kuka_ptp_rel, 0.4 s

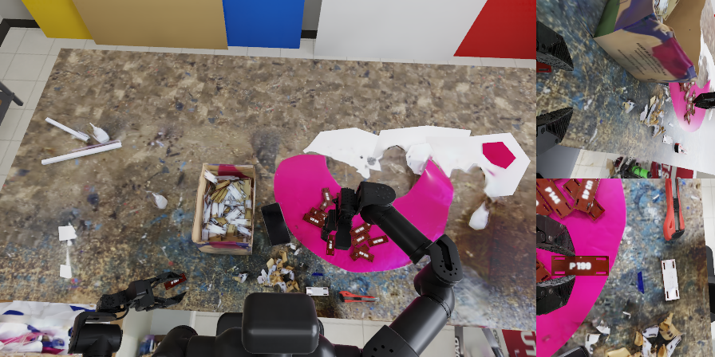R joints -72 -48 81 -87 4 -47 90, 383 -203 70, -23 3 -97, 9 100 1, 27. L joints 62 32 44 -123 20 -4 -71, 194 322 68, 34 -73 -59, -91 -42 0, 49. Camera 75 15 1280, 41 2 -91, 5 -100 0

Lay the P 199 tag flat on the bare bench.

R: PTP_REL {A1 -1.35, A2 -6.85, A3 0.25, A4 -14.32, A5 -7.94, A6 32.11, A7 -3.52}
R: GRIP(13.6)
L: PTP_REL {A1 -1.85, A2 5.69, A3 -7.50, A4 -20.01, A5 -5.96, A6 16.79, A7 4.17}
L: GRIP(49.8)
